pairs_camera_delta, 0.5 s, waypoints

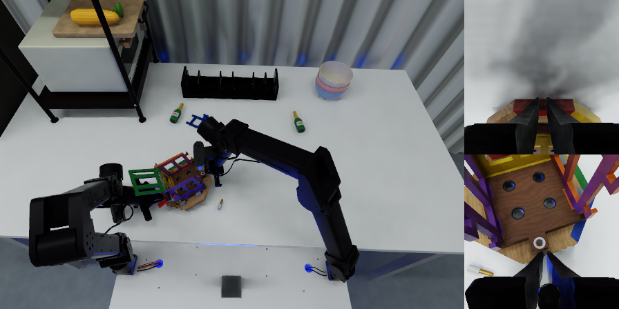R -79 53 896, -38 46 80, -10 -88 46, 4. L -241 145 910, 59 18 79, -44 -74 50, 9. Camera 853, 1 -56 -83

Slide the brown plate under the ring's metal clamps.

R: position x=-11 y=+7 z=-2 rotation rx=-0.1 ry=-1.0 rz=-0.1 grip=-1 | L: position x=-1 y=+1 z=+1 rotation rx=-0.2 ry=-0.4 rz=+0.1 grip=-1
